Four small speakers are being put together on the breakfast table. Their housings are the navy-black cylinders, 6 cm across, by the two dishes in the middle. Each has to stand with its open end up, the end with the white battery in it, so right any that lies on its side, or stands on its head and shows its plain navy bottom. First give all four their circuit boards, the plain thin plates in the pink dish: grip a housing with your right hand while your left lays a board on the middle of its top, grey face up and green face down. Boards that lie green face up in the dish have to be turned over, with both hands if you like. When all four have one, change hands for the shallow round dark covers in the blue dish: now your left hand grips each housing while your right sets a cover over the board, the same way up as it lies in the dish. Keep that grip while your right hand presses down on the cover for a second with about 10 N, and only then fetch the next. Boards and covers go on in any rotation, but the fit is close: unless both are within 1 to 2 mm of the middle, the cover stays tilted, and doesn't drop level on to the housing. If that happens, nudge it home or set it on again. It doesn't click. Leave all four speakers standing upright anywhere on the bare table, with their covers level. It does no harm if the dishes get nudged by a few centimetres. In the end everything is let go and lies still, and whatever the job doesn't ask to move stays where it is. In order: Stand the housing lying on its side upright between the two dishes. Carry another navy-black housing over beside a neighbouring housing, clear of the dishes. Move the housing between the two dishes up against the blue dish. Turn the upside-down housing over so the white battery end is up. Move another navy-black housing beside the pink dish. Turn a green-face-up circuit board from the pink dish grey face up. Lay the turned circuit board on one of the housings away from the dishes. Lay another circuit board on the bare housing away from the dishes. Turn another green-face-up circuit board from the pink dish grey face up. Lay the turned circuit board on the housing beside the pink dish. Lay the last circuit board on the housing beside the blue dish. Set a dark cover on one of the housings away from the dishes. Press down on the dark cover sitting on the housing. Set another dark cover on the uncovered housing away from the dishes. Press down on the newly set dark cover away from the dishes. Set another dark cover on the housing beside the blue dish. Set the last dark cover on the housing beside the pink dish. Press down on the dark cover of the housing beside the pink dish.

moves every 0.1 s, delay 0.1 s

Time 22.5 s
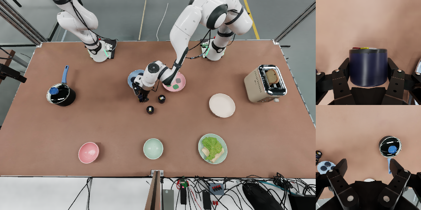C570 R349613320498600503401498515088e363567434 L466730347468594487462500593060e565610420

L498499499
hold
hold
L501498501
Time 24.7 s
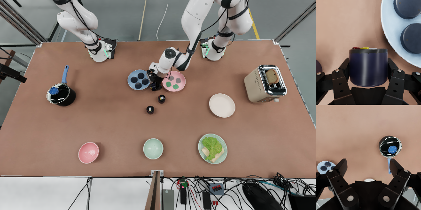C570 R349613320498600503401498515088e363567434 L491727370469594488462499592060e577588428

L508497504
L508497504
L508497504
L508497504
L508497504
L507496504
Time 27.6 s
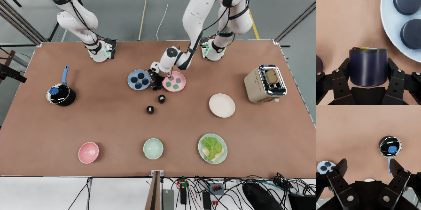C570 R349613320498600503401498515088e363567434 L494727371469594487462500593060e578587429

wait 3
L500501501
L500503501
L500505501
L500508501
L500510500
L499510499
L498511498
L498510497
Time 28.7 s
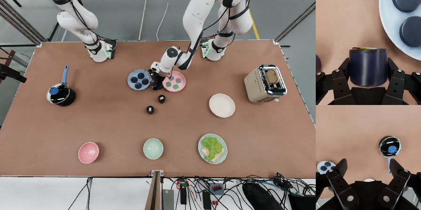C570 R349613320498600503401498515088e363567434 L494728372469594488462500593060e578587428

L497509497
L497509497
L496509497
L496509497499499500520
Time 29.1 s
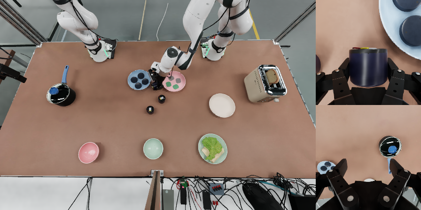C570 R349613320498600503401498515088e363567434 L494728372469594488463499593060e578587428

L497509496499499500520
L497509496499499500520
L497509497499499500512
L497509497
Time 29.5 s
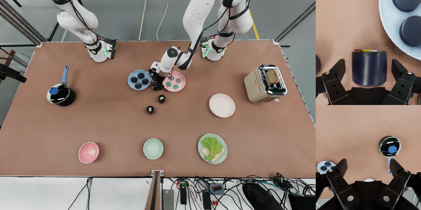C570 R349613320498600503401498515088e363567434 L494728372469594488462500593079e578587428

L497509497
L497509497
L497509497
L497509497
L497510497
L497509498
L496505498
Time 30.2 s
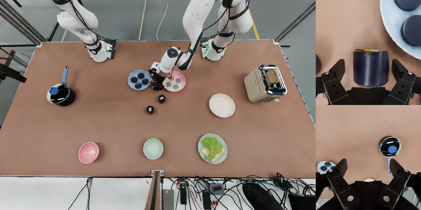C570 R349613320498600503401498515088e363567434 L495729372469594487462500593079e578588428

L496501499
L499487500
L503474502
L507464504
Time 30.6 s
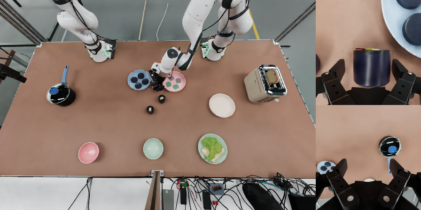C570 R349613320498600503401498515088e363567434 L495729371469594487462500593079e578587429

L512456506
L515462510
L515470511
L513483510502500498500
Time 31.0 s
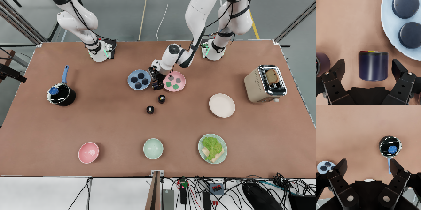C570 R349613320498600503401498515088e363567434 L495719371467593485462501593079e582583431

L510494508502499498500
L508499507502499498500
L506499506502499498500
L505498505
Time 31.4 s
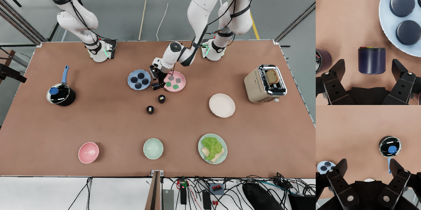C570 R349613320498600503401498515088e363567434 L497718372467593486462501593079e584581432

L504497505
L504497505
L504497505
L504497505
L504497505
L503497504
L503496503
L503496502
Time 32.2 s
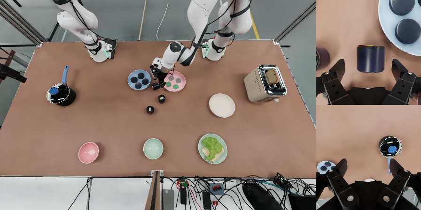C570 R349613320498600503401498515088e363567434 L497718373468594487461500592079e584581433

L503496501
L503497501
L503497500
L503497500
L503497500
L502497501
L502497501
L502497501
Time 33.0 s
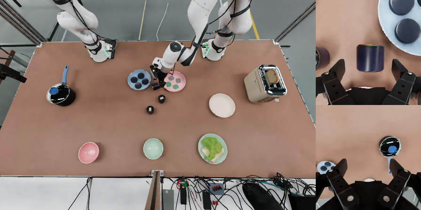C570 R349613320498600503401498515088e363567434 L497718373468594487461500592079e584581433

L502498501
L502498500
L502498500
hold
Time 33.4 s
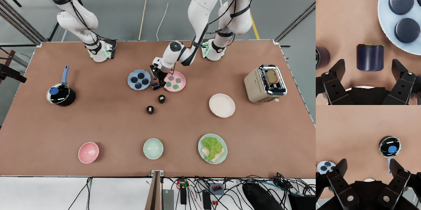C570 R349613320498600503401498515088e363567434 L497718373468594487461500592079e584580433

hold
hold
hold
hold
hold
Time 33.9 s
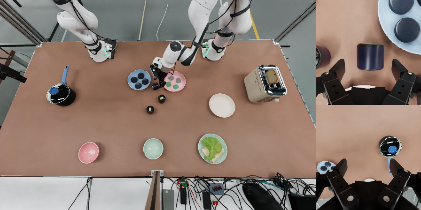C570 R349613320498600503401498515088e363567434 L498717373469594487462500592079e584580433

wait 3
L499502500
L498504500
L496513499
L493521499
L489531498500498500500
L485539497
L482538494
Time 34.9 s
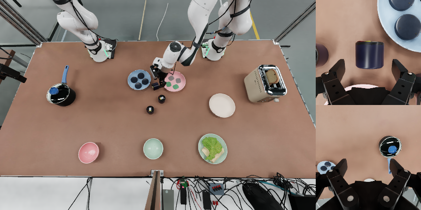C570 R349613320498600503401498515088e363567434 L499721374470595488461500592079e583582433

L480534492499497502500
L482525491499497502500
L484517491499498503500
L486511492499498503500
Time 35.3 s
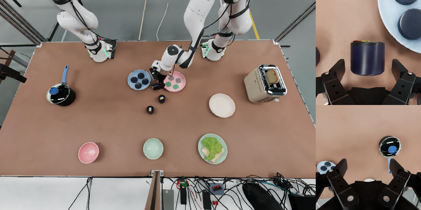C570 R349613320498600503401498515088e363567434 L497728374471595488461500592079e579585431

L487508493499498503500
L488508493499498503460
L488509493499498503460
L489509494499498503460
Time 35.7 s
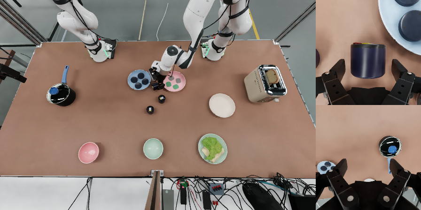C570 R349613320498600503401498515088e363567434 L496727374471595487461500592063e578586431

L489509494499498503472
L489509494499498503477
L489509494499498503477
L489509494499498503477
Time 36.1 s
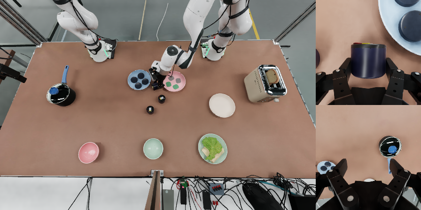C570 R349613320498600503401498515088e363567434 L496727374471595487461500592058e578586431

L489509494499498503490
L489509494499498503490
L490509494
L493509495
L497509497
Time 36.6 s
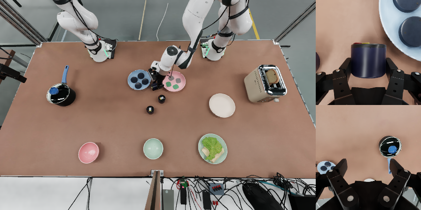C570 R349613320498600503401498515088e363567434 L494727373468594485458500591058e578587430

L500509499
L500500500500500500490
hold
hold
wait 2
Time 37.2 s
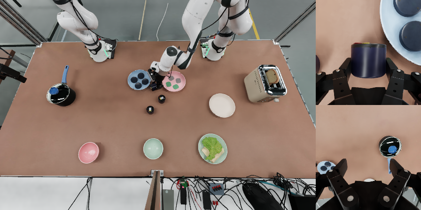C570 R349613320498600503401498515088e363567434 L493727372468594485458500591058e577587430

hold
hold
hold
hold
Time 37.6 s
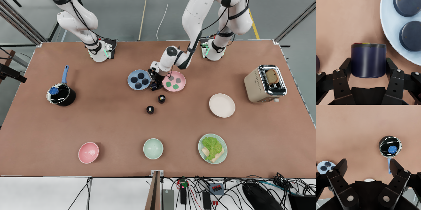C570 R349613320498600503401498515088e363567434 L493727372468594485458500591058e577587430

hold
hold
hold
hold
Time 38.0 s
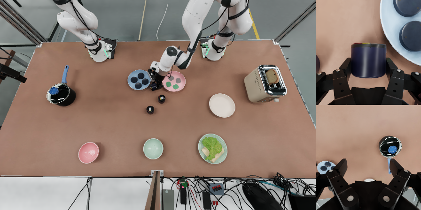C570 R349613320498600503401498515088e363567434 L493727372468594485458500591058e577587430

hold
hold
hold
hold
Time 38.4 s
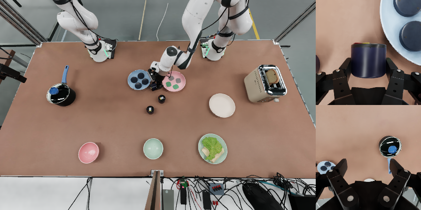C570 R349613320498600503401498515088e363567434 L493727372468594485458500591058e577587430

hold
hold
R503502501500500500492 L500496500
R505503503500500500492 L500493500
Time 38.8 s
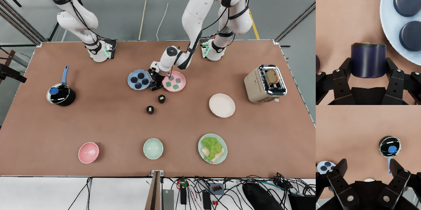C570 R349613320498600503401498515087e363567434 L493727372468594485458500591058e577587430

R518512510501499500492 L501477500
R532521518 L501460499
R550533529 L508441492500504500490
R562540538500499500500 L517425487501508500490
